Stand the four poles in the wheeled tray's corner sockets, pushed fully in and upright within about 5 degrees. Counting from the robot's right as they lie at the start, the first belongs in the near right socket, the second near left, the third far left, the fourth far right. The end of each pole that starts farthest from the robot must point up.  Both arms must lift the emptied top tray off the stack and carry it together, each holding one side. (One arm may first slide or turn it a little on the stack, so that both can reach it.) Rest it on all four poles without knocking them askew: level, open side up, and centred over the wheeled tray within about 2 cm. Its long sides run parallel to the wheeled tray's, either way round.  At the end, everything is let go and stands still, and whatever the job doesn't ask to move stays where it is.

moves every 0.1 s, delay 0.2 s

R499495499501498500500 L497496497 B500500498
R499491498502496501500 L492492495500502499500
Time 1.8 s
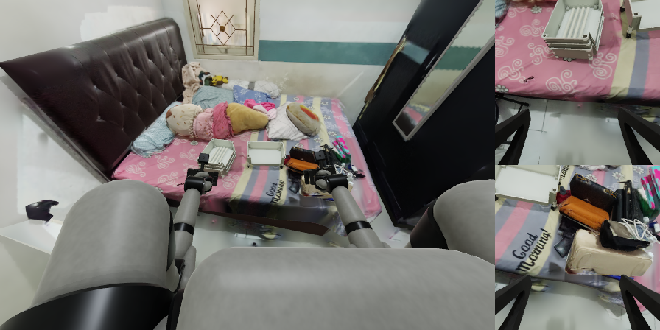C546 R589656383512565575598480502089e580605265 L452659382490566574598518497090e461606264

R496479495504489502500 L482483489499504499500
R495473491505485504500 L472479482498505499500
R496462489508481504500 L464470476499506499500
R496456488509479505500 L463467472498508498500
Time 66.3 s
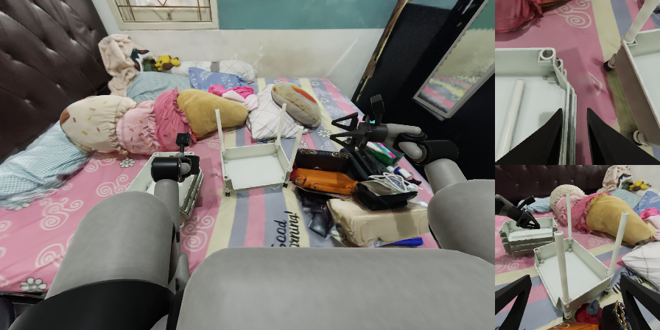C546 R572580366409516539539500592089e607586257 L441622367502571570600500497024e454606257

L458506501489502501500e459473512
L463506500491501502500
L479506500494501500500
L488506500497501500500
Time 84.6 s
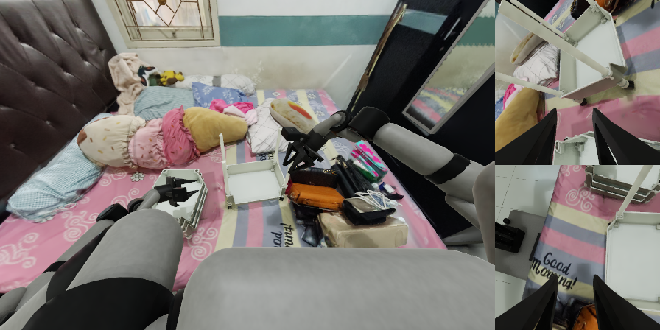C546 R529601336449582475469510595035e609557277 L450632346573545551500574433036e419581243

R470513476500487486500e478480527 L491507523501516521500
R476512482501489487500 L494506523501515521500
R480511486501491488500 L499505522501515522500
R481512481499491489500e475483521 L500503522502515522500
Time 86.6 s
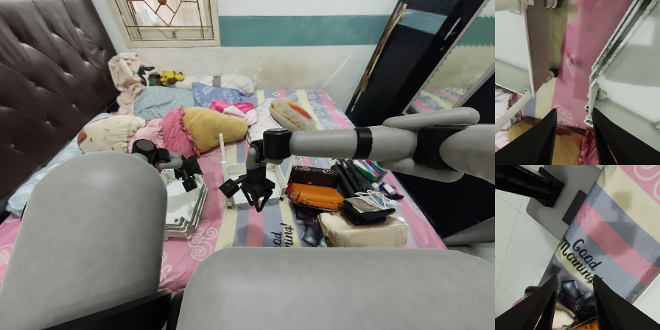C546 R507617313502591459446535576035e583542299 L446641367527592529412536469036e428576275

B499515498
B499518498
B499519498
B499519498
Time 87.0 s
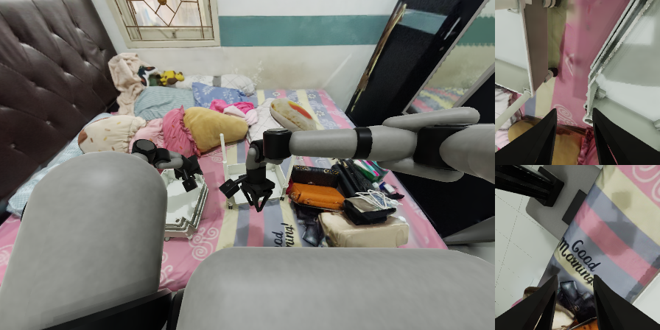C546 R505619317502591460445535576035e581543303 L444642370527592529412536469036e427578278

B499519497
B499519497
B499519497
B499520498
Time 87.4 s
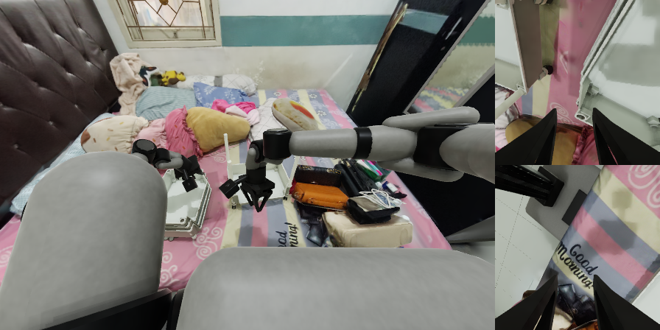C547 R509619315502591459446535576035e584543300 L448643368528592529412536470036e430578277

B499520498
B499520497
B499519497
B499519497
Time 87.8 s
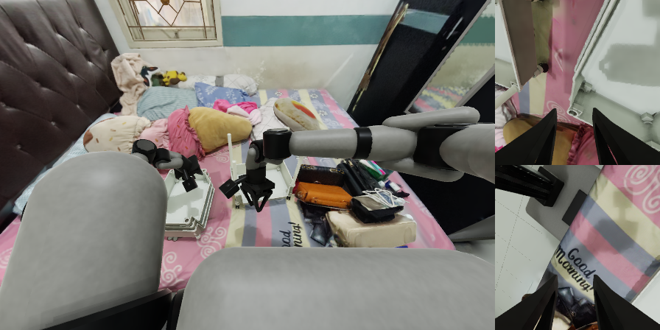C546 R503618315502591459446535576035e579542300 L443641368528592529412536470036e425576277

B499519498
B499519498
B499520497
B499519497
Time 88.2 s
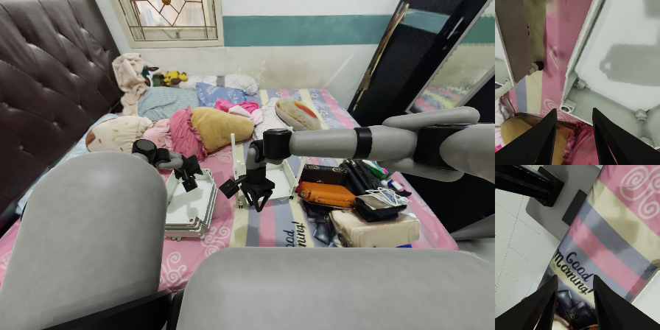C546 R499621316502591459445535576035e575545303 L438645369527592529412536468036e421580277

B499519497
B499519498
B499519498
B499520498
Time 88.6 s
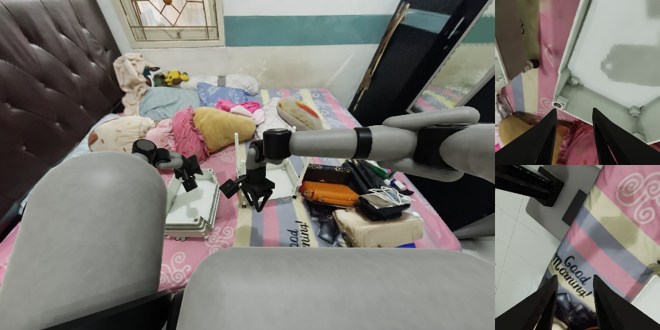C546 R506623319501591459446535577035e581547304 L446647373528592528412536470036e427582282

B499520497
B499520497
B499519497
B499519497
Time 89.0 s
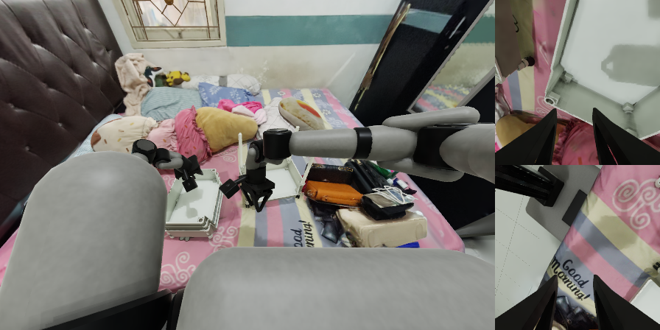C546 R507619315502591459445535576035e583543301 L446643369527592529412536469036e428578277

B499519498
B499519498
B500520497
B500520497
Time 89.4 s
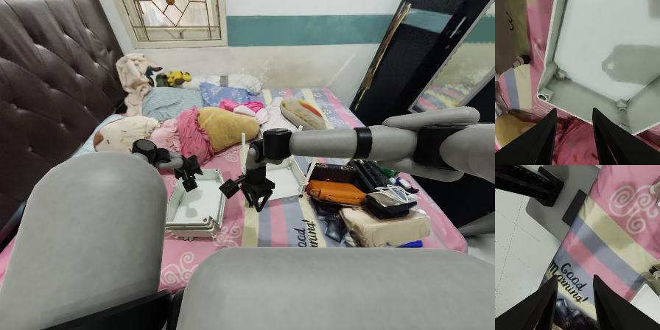C546 R506618317502591459445535576035e583542303 L446642370527592529412536469036e428577279

B499520497
B499519498
B499519498
B499519498
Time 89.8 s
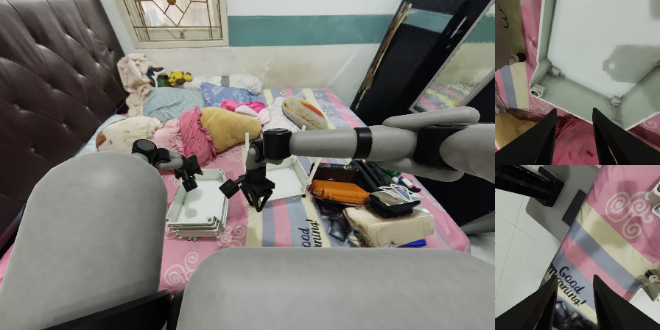C547 R505615315501591459446535577035e581539300 L445639369528592528411536471036e426574277

B499519497
B499519497
B499519497
B499519497
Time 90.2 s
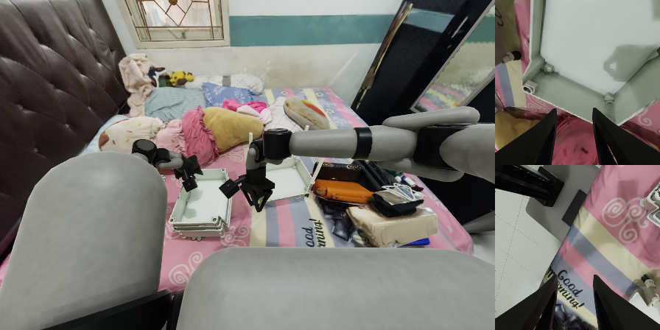C546 R507617316502591459445535576035e583541302 L447641369528592529412536469036e429576277

B499520498
B499520498
B499520498
B499520497
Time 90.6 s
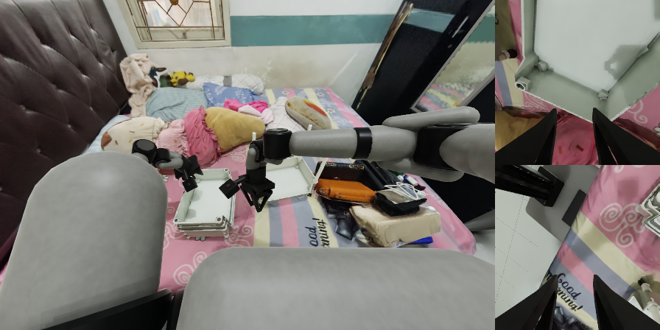C546 R504620315501591459447535577035e580543299 L445643370528592528411536471036e425578279

B499519497
B499519497
B499519498
B499519498
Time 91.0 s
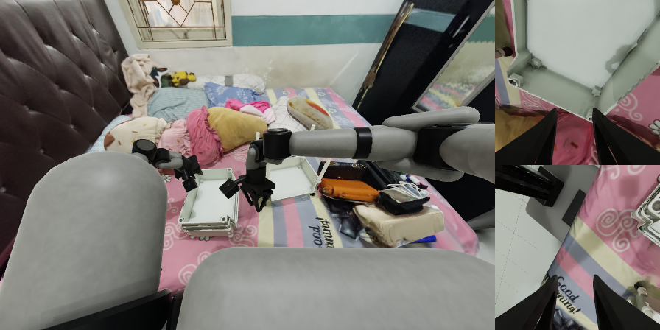C547 R507620316502591459445535576035e583543302 L447643369528592529412536469036e429578277

B499519498
B499519497
B499520497
B499520497
